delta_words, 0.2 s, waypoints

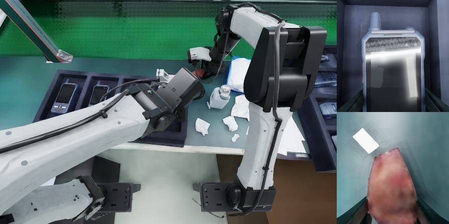R 148 528 405, -27 96 -3, -7 1 100, 42. L 5 462 217, 10 87 48, 99 -6 -9, 54. Camera 546, 0 92 40, 100 -1 0

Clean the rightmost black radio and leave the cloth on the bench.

R right 2 down 5 near 3 tipaway 0 close 42 L left 12 down 18 near 3 tipleft 4 close 41
